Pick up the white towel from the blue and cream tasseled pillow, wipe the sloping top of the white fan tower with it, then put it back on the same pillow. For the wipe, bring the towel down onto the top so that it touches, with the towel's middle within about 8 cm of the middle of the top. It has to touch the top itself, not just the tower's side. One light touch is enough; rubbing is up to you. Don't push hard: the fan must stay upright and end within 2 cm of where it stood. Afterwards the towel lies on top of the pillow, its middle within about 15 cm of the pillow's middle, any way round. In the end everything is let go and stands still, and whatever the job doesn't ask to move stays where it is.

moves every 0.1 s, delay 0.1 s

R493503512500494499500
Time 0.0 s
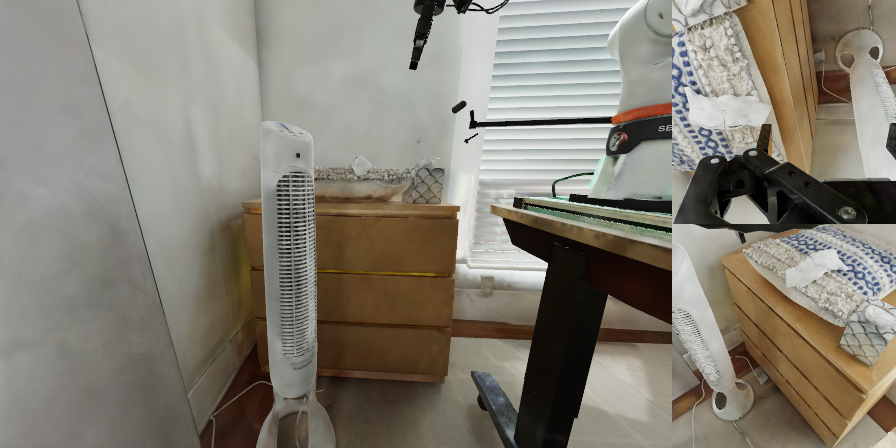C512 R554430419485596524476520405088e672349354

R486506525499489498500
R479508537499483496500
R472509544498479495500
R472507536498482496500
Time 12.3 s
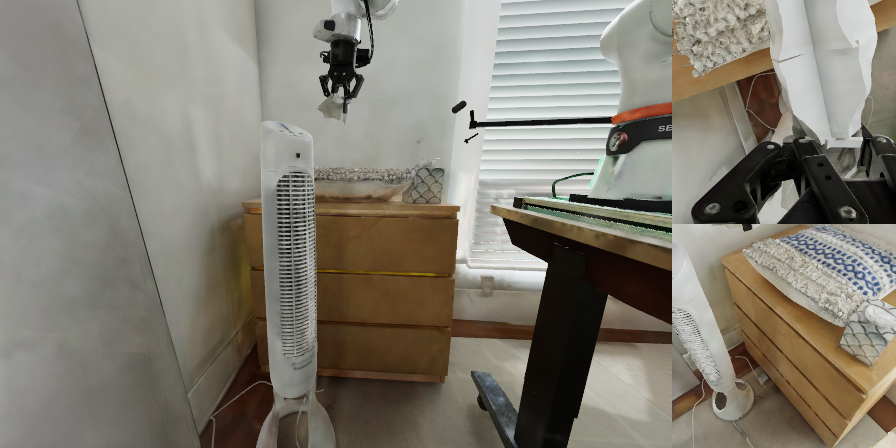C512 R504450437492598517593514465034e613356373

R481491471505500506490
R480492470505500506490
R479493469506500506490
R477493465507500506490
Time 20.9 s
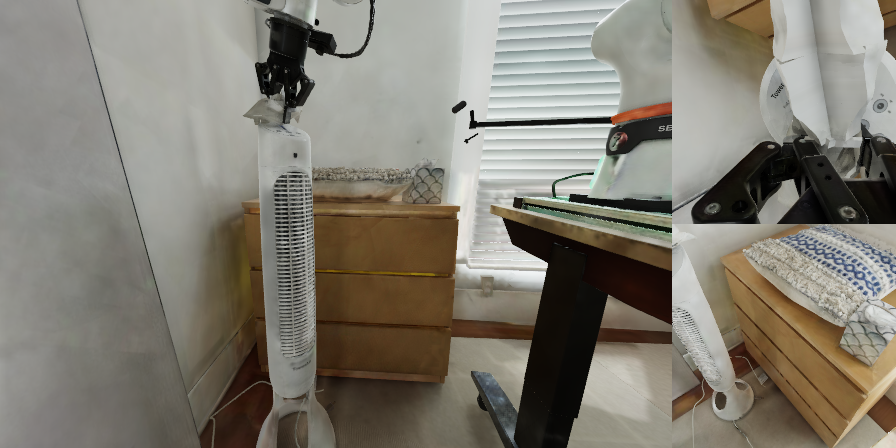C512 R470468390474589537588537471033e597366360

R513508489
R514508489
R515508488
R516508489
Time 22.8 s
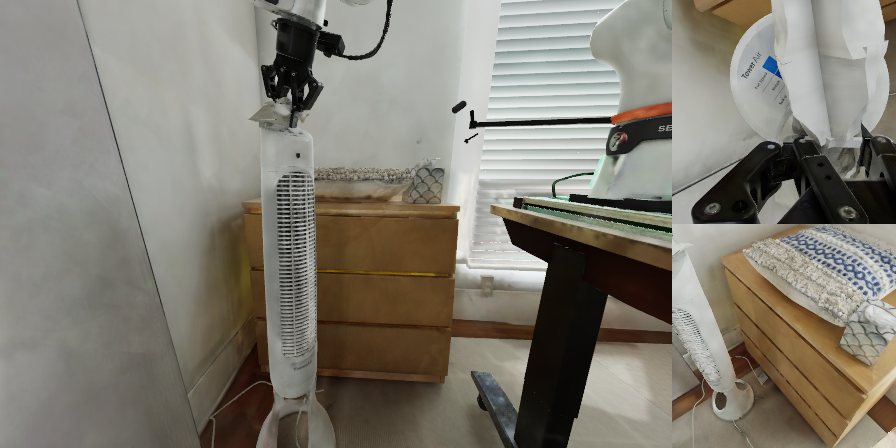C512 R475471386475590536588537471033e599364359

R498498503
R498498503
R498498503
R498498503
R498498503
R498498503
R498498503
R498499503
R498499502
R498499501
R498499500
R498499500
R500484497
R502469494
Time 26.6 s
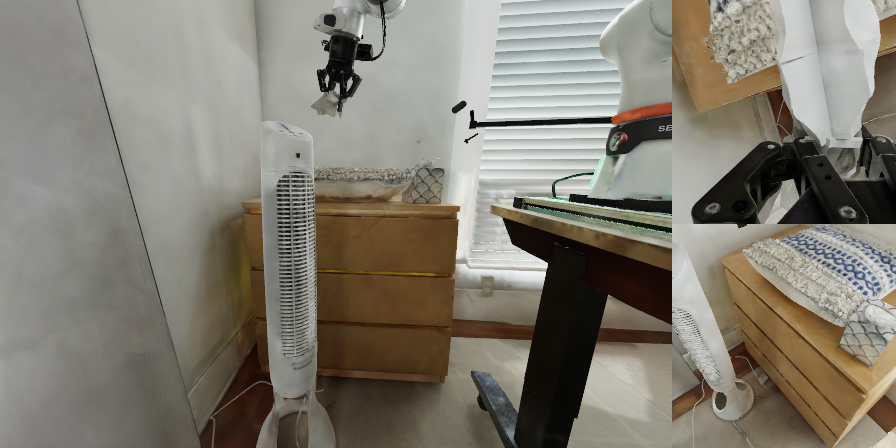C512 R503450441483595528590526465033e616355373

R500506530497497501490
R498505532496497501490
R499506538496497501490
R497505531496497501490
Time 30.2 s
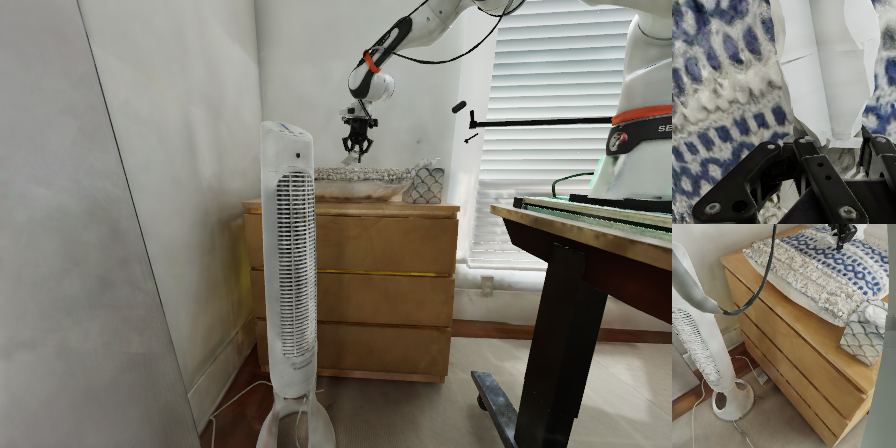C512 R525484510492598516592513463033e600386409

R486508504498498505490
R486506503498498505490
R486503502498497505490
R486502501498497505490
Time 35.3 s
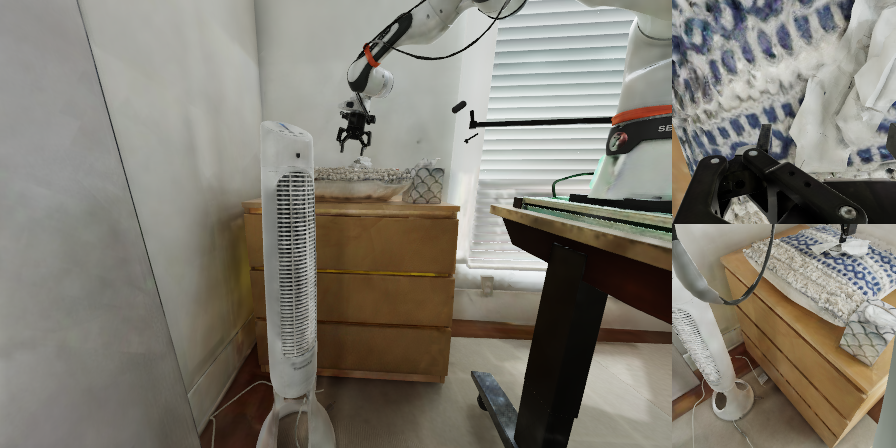C512 R520472510485598515592520466088e602384409

R519450485500501497500
R518473487500502497500
R516493490500502496500
R515503491500502496500
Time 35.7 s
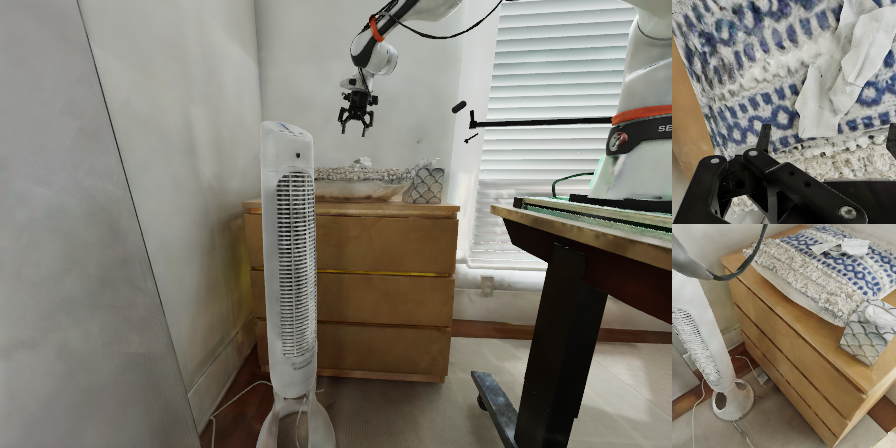C512 R521458508484598515592521466088e606378406

R513504492500502496500
R512501493500502496500
R511499494500502497500
R510498494500502497500
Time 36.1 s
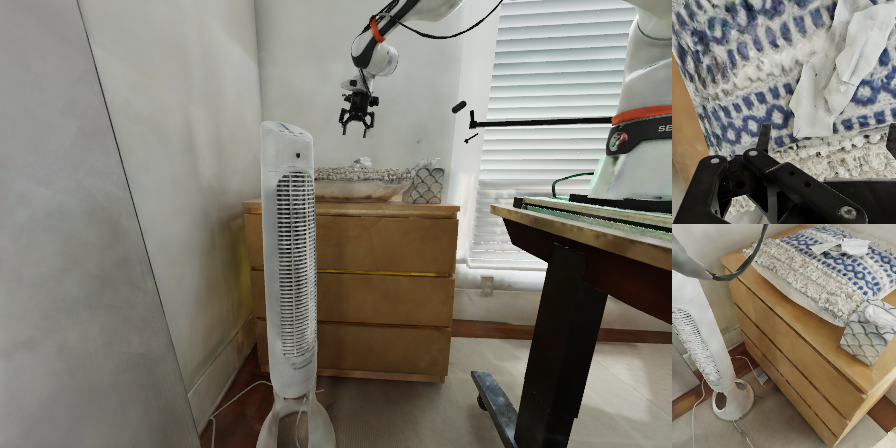C512 R522460508485598514592519466088e606377406

R510498494500502497500
R510498494500502497500
R510498494500502497500
R510498494500502497500
R510498495501502497500
R508498495
R505498496
R503498497
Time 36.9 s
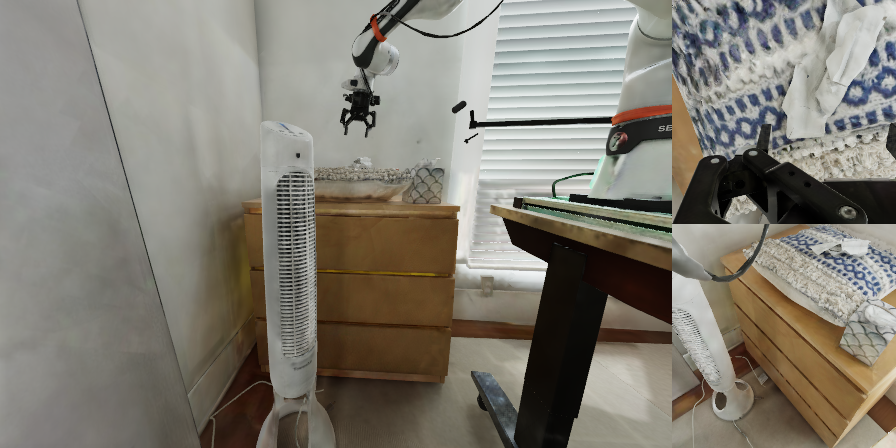C512 R524460507487598514592517465088e606376405

R502499498
hold
hold
hold
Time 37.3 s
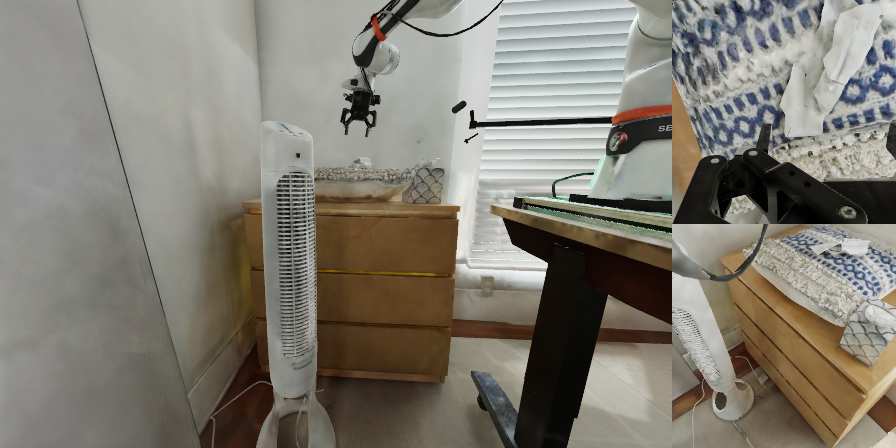C512 R525460507487598514592517465088e606376405

hold
hold
hold
hold
hold
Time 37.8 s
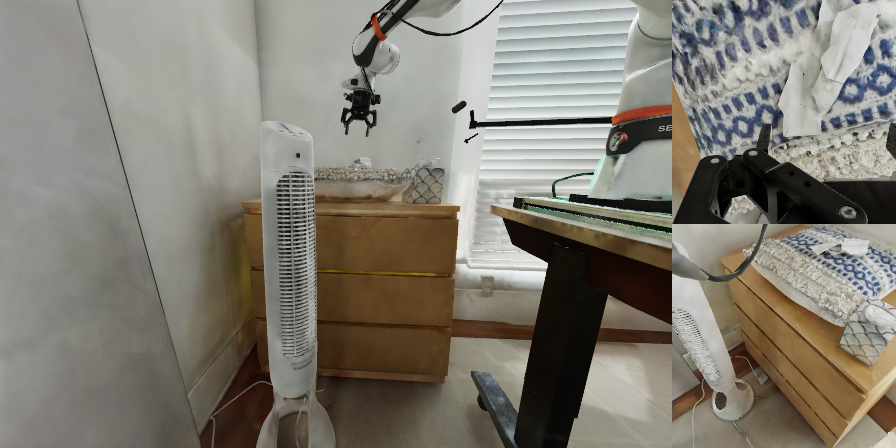C512 R525459506488598515592517464088e607375404

hold
hold
R499500502
hold
hold
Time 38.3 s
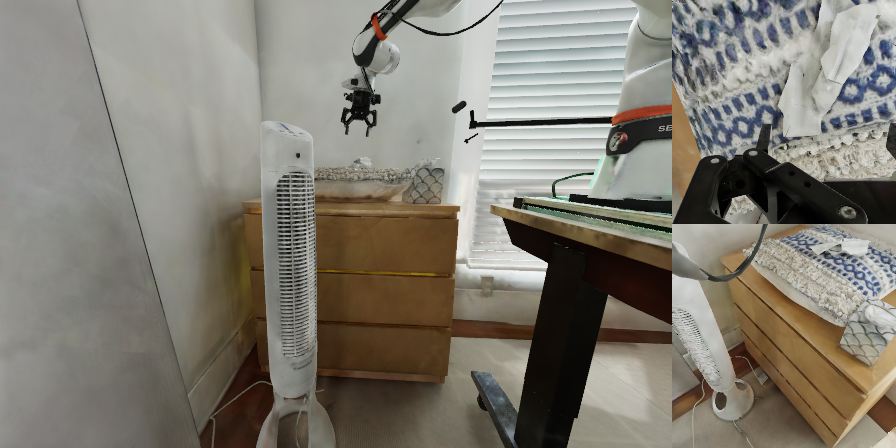C512 R525459506488598515592517464088e607375404

done
